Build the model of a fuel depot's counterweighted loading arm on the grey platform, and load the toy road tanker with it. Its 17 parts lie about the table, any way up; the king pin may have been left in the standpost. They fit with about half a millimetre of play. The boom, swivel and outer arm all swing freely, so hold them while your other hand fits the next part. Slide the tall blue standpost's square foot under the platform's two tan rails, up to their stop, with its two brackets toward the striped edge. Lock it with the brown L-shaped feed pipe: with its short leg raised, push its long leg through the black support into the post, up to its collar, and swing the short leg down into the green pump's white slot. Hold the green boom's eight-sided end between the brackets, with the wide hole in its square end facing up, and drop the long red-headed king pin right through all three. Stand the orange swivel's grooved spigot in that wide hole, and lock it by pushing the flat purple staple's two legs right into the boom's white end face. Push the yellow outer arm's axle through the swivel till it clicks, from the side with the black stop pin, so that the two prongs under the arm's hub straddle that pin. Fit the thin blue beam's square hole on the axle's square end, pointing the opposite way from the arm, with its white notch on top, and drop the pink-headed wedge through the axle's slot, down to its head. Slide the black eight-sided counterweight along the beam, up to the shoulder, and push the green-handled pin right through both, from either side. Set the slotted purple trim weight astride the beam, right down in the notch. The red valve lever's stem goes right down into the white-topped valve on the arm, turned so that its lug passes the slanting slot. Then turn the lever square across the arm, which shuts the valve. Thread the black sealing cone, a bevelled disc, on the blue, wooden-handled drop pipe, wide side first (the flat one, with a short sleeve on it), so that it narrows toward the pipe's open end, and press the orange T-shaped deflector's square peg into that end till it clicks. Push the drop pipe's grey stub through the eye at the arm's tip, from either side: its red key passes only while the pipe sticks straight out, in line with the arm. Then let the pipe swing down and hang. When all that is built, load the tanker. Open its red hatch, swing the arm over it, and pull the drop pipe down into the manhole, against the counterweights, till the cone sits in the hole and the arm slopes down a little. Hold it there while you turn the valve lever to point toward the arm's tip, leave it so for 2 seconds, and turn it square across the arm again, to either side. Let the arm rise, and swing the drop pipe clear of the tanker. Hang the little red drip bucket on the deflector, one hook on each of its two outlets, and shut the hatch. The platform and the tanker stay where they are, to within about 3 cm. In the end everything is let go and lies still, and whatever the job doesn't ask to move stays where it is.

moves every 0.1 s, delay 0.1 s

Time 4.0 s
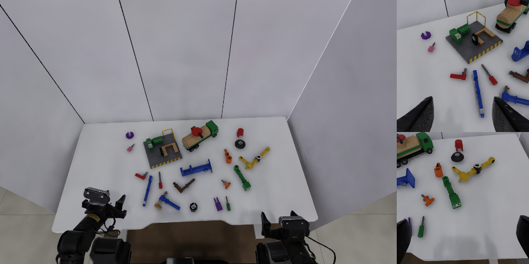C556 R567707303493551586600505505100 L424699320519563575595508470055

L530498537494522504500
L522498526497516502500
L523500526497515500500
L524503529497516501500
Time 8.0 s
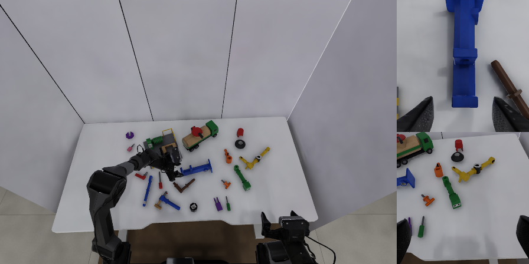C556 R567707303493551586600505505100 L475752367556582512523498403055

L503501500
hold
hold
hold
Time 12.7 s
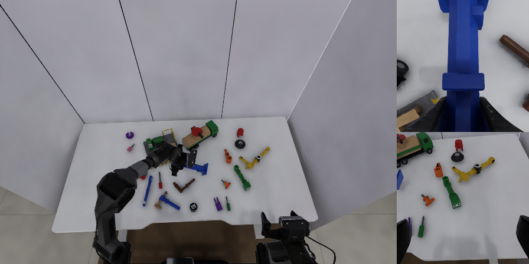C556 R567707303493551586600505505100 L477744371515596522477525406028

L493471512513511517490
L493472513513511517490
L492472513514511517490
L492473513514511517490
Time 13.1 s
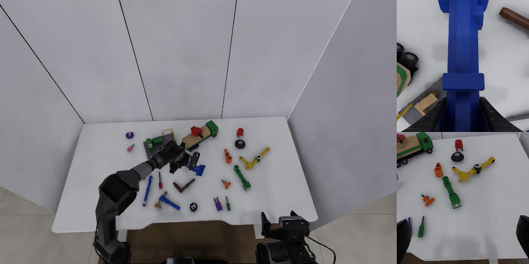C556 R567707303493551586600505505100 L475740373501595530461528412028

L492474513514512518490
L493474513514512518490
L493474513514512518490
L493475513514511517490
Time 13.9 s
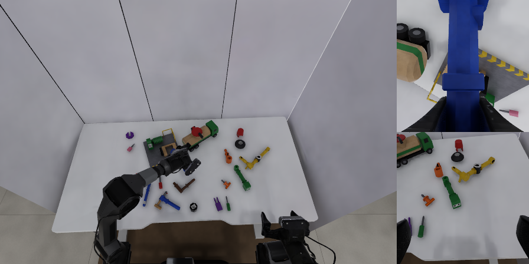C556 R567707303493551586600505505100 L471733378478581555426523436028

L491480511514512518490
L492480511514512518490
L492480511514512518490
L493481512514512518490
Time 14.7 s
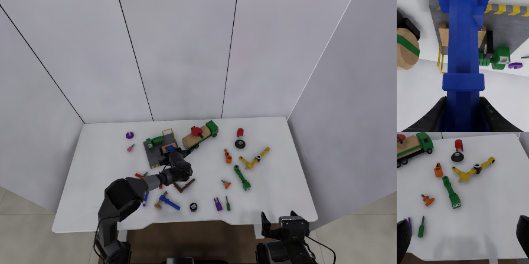C556 R567707303493551586600505505100 L466731382469558576408503461028

L498496511506503504490
L498497511505503503490
L498497511505502503490
L497497512505502503490
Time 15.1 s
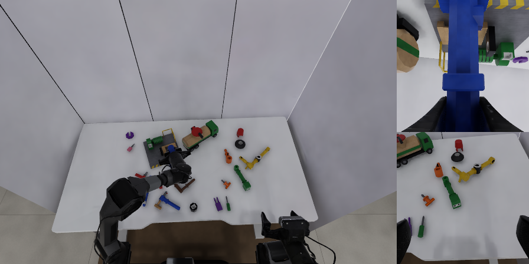C556 R567707303493551586600505505100 L465733383470555578407501464028

L498495510505502503490
L498495508504501502490
L499495506503501501490
L499495505503500501490
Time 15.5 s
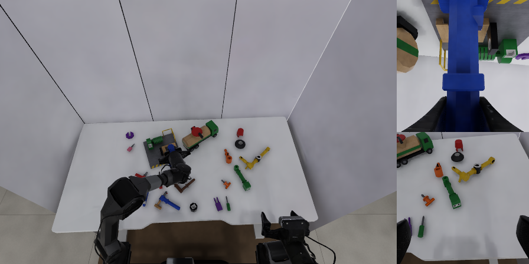C556 R567707303493551586600505505100 L465733385470553579406500465028

L498495505503500501490
L499494505503500501490
L499495505
L499495503
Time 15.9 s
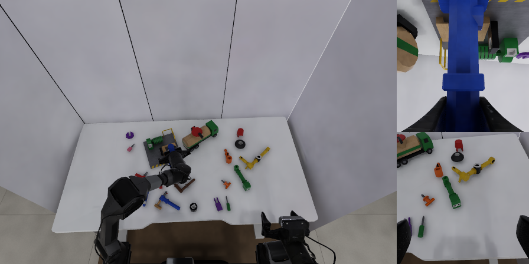C556 R567707303493551586600505505100 L465733385470552580406500465028

L499495502
L500496502
L500496501
L500496501
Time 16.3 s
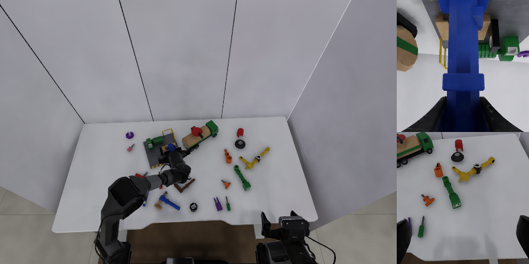C556 R567707303493551586600505505100 L465733386470551580406500465028

L500497501
L500498500
hold
hold
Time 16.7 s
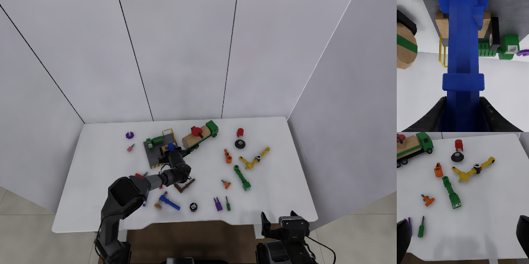C556 R567707303493551586600505505100 L465732386470551581406500465028

hold
L499500503501500500490
L499502506502500501490
L499503507
L499503505
L499502503
hold
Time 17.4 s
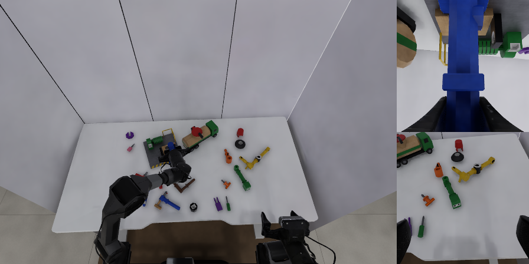C556 R567707303493551586600505505100 L465733387469549582406500465028

hold
L500502500
L500502500
L500502500
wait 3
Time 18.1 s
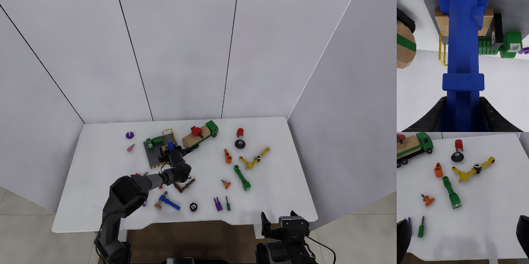C556 R567707303493551586600505505100 L465733388469549581406500465028

hold
L501500499
L501500499501500499490
L500501500
L499501502500500500490
L498502502
L498502503
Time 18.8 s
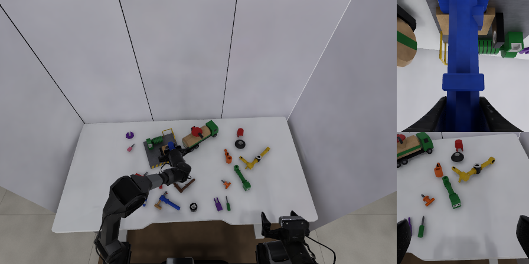C556 R567707303493551586600505505100 L465733388469549582407501464028

L499501504
L500500505
L499500506
L499500508
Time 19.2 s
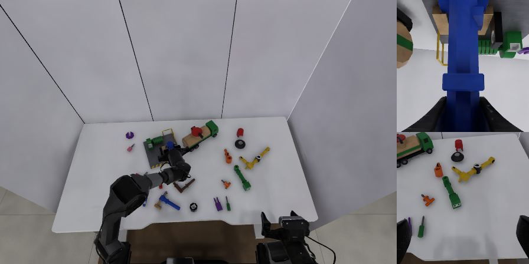C556 R567707303493551586600505505100 L464733389469549581407500464028

L498500509
L498499510
L497499510
L498500509
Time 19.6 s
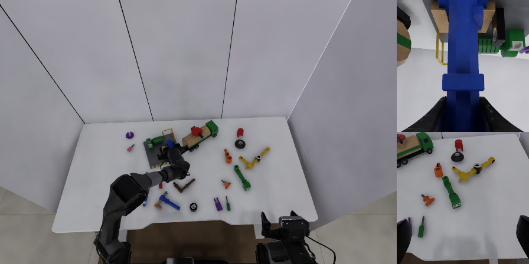C556 R567707303493551586600505505100 L463733392469549581407500464028

L498500509
L498500509
L498500509
L498500509
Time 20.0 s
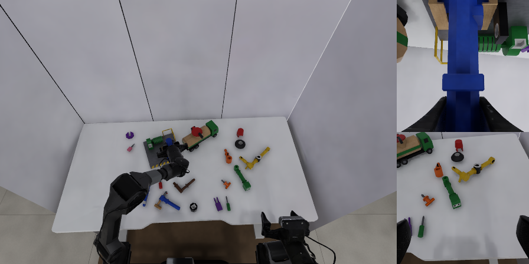C556 R567707303493551586600505505100 L462733394469549581407500464028

L498499509
L499499508
L498500509
L498500509
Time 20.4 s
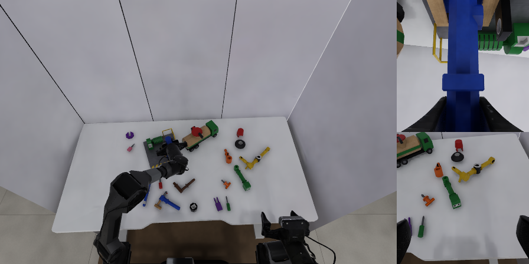C556 R567707303493551586600505505100 L461733396469549581407500464028

L499499509
L499500509
L498500509
L499500509
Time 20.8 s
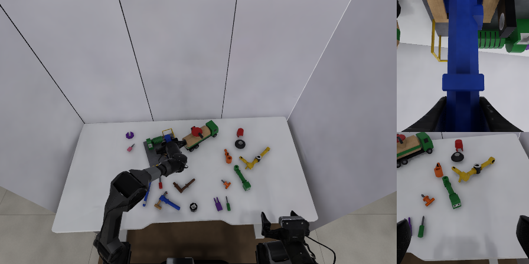C556 R567707303493551586600505505100 L460733399468549581407500464028

L499500507
L500500506
L501500504
L501500503
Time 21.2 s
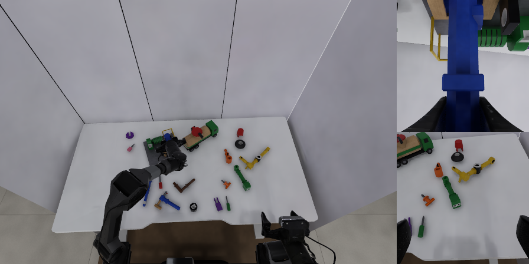C556 R567707303493551586600505505100 L460733400469549581407500464028

L501500503
L500501503
L500500503
L500500503
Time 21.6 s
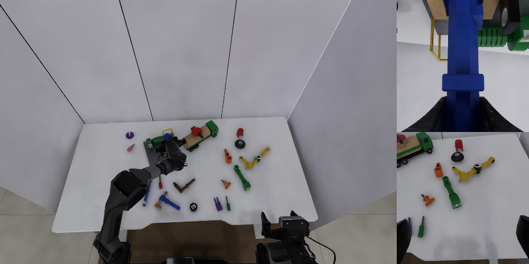C556 R567707303493551586600505505100 L460733400469549581407500464028

L500500502
hold
L500500500
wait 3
L500500500500500500516
L500500500500500500516
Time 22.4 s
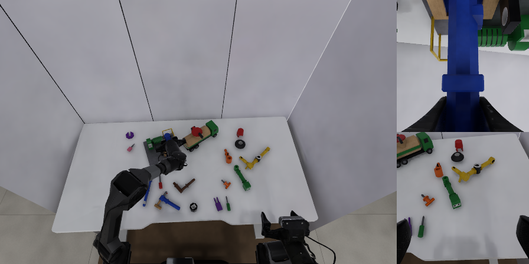C556 R567707303493551586600505505100 L460733400469549581406499465028

L500500500500500500513
L502503497
L503504496
L502503496
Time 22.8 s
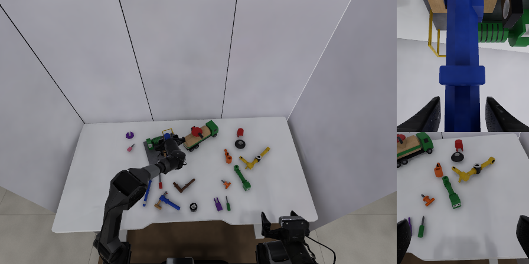C556 R567707303493551586600505505100 L459732402469548582407500464042

L501503497
L501503497
L501503497
L501503497
L500502498
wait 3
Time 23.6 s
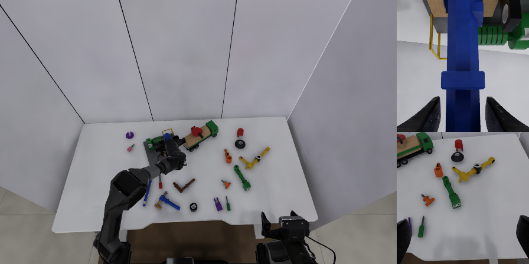C556 R567707303493551586600505505100 L459733401469549582407500464042

hold
L505493491501499498500
L510487481501499496500
L511481477502496492500
L508476478504494488500
L503478485505492486500
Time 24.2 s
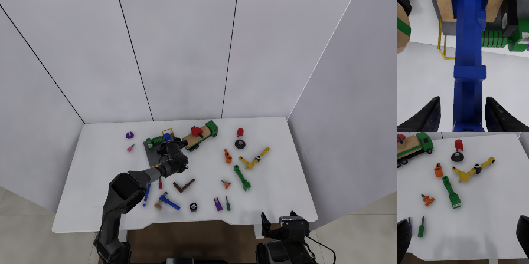C556 R567707303493551586600505505100 L463729395471551581407506463042

L499482490505491486500
L498485494505491486500
L497487495505491486500
L498487496505492486500
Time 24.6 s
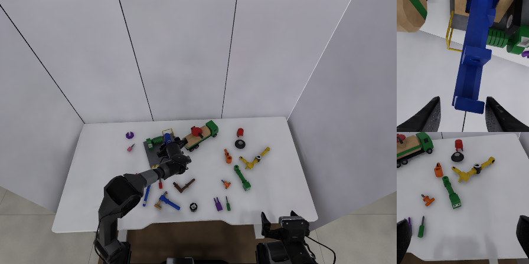C556 R567707303493551586600505505100 L463725392472551581413522456042

L498487496505492487500
L499487496504492487500
L499487495504492487500
L499487496504492486500
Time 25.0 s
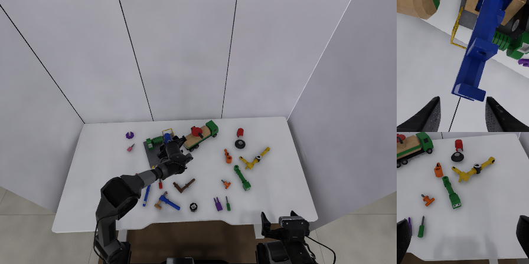C556 R567707303493551586600505505100 L463722391473552581419533451042

L499486496505492485500
L499485496505491484500
L500484495506490482500
L501484494506489480500
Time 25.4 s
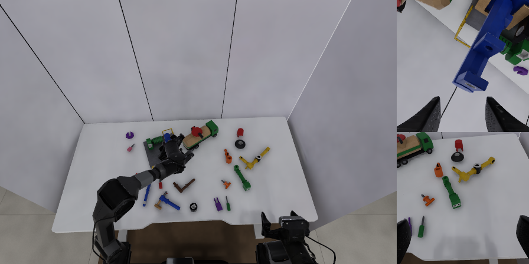C556 R567707303493551586600505505100 L463719389474554580432549445042

L501483493506488479500
L500484493505488478500
L500484493505487477500
L501484493505487477500
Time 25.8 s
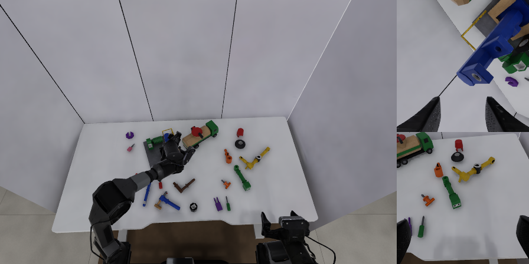C556 R567707303493551586600505505100 L463715387476556579452564440042

L502484493505487477500
L502484493505487477500
L502485493505487476500
L502486493505486476500
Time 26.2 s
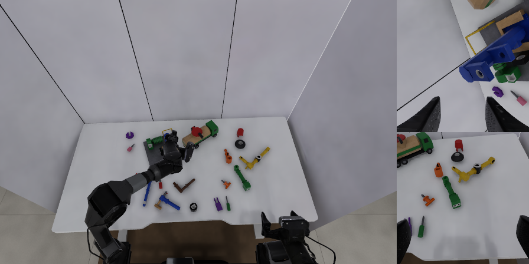C556 R567707303493551586600505505100 L464713385479558578473574438042

L503487492504486476500
L503489492504487477500
L503490492503487478500
L502491495503490484500
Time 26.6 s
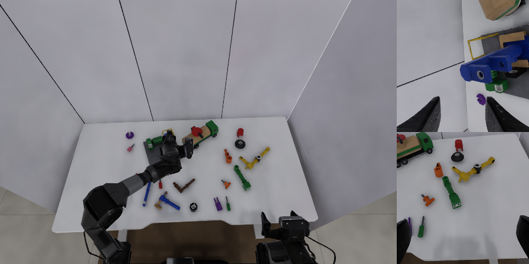C556 R567707303493551586600505505100 L464710382482561577504579439042

L502493494502490484500
L503494493502489482500
L502494495501490485500
L501495497501494491500
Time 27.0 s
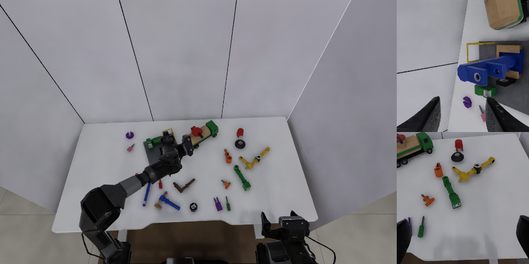C556 R567707303493551586600505505100 L465709380484563576523577440042

L500495499501497496500
L500494500502498497500
L500494501502498498500
L500494501
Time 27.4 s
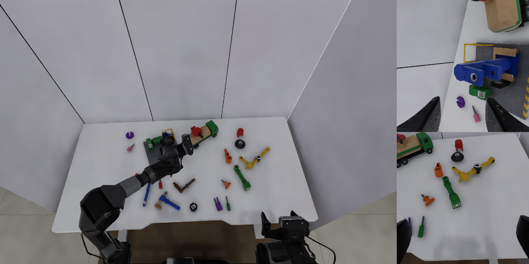C556 R567707303493551586600505505100 L465710379484564575526576441042

L499494501
L500495501
L500496501
L500498501
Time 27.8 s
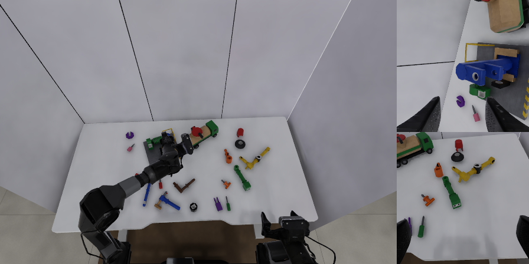C556 R567707303493551586600505505100 L465709379484564575528576441042

hold
L502499498500496493500
L503500494500492486500
L504502491499488481500
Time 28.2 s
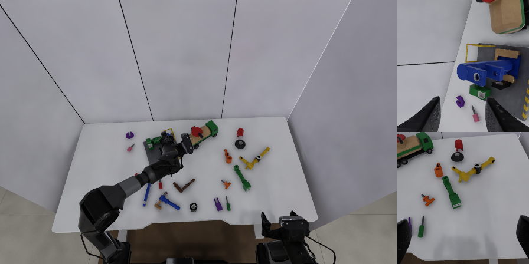C556 R567707303493551586600505505100 L465708379485564576532576443042

L506505489498486479500
L507509489497486479500
L506510489497485480500
L506511488496485480500
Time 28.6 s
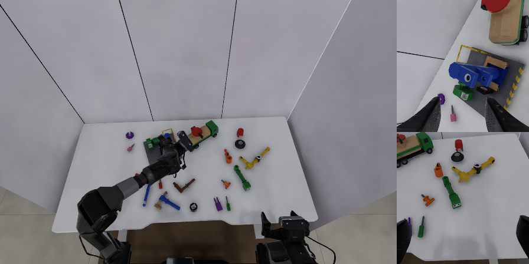C556 R567707303493551586600505505100 L466709376487567573555566449042

L506513487496484480500
L506515487495484481500
L506518487494483481500
L506521486493483482500
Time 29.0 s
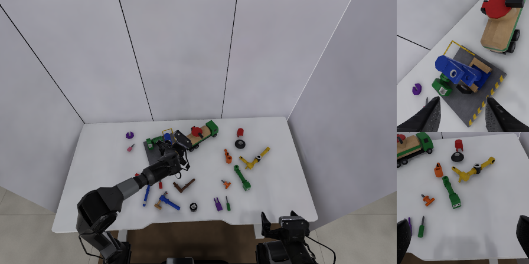C556 R567707303493551586600505505100 L468711373491572568578548460042

L506523485493483483500
L506526484492482484500
L506528484492482485500
L506531484491481486500
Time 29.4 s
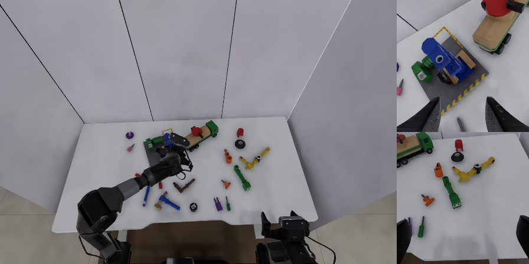C556 R567707303493551586600505505100 L470715369492577563591531473042

L506532483490481487500
L506533483490480487500
L506534482490480488500
L505535481490479489500
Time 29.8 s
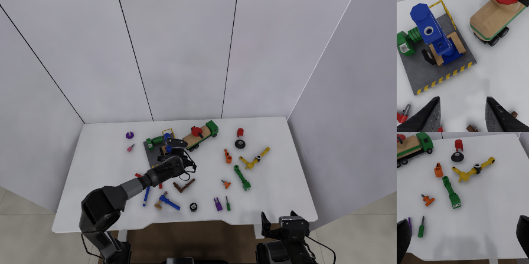C556 R567707303493551586600505505100 L472722365492583556599514492042

L504536481490479490500
L503536480489479491500
L503536479489478492500
L502536478489478492500
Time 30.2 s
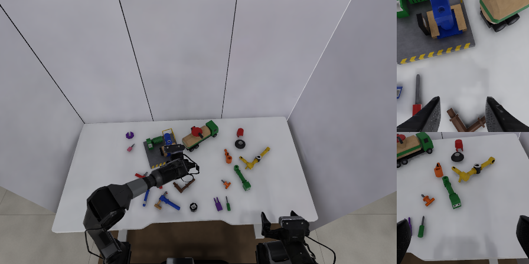C556 R567707303493551586600505505100 L474730360491588546599502515042

L502536477489478493500
L501536477490477494500
L501535478490478495500
L500527483492484497500
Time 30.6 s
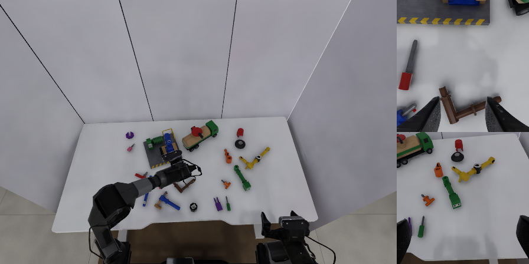C556 R567707303493551586600505505100 L475739354489593536592496539042

L499524484493486499500
L498522485493488499500
L498522484493488500500
L497521485494490500500
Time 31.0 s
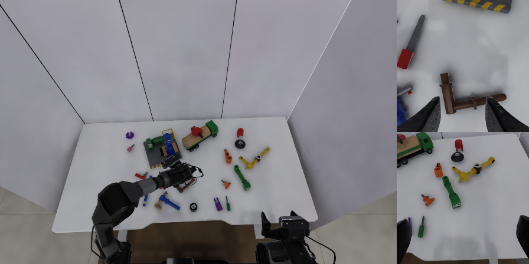C556 R567707303493551586600505505100 L475744351487595530584495553042

L497519486494491500500
L497517487495492501500
L497517488495493500500
L497517488495493501500
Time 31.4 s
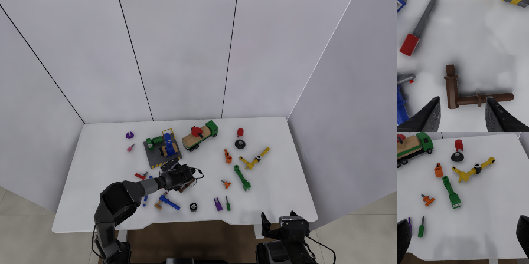C556 R567707303493551586600505505100 L475747348485596525578495562042

L497516489495493501500
L498513491496495501500
L498511492496498501500
L497509494497499501500
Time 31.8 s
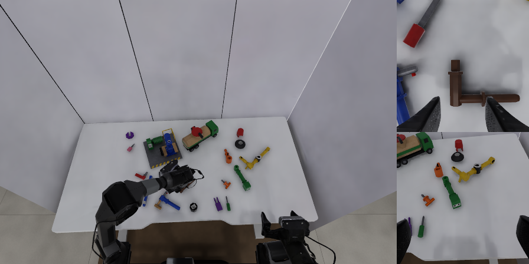C556 R567707303493551586600505505100 L475749347485596523575496567042

L497509494497500501500
L497509494497500502500
L497509494497500501500
L498507495
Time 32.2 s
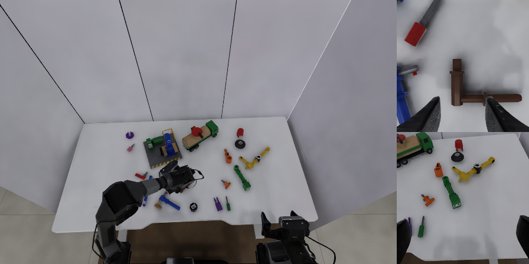C556 R567707303493551586600505505100 L475750346484596521574497567042

L499505497
L500502500
hold
hold
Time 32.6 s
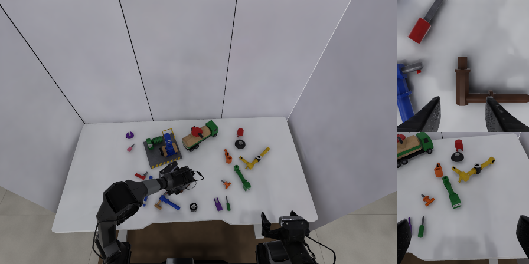C556 R567707303493551586600505505100 L474751345483597520574499567042

hold
hold
hold
L498509502501500502488
L497518504502500503488
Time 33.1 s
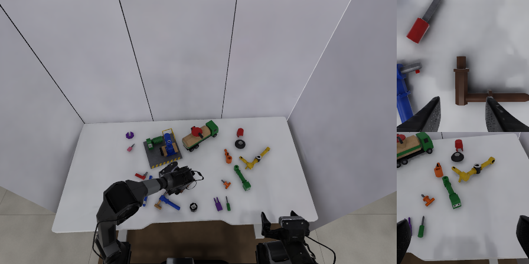C556 R567707303493551586600505505100 L474751345484597520574499567040

L497517504502500503494
L496516506503500502500
L496513506503500502500
L495513506503500502500
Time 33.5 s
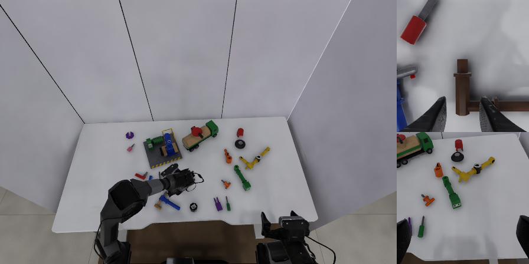C556 R567707303493551586600505505100 L474757346482596521575500567031

L496509505
L497508505
L498507505
L497508505
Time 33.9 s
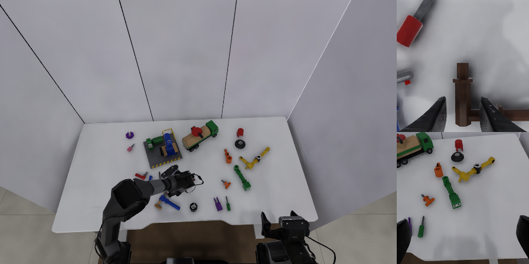C556 R567707303493551586600505505100 L473761346481596522575500566031

L497506504
L497506504
L497507504
L497506504
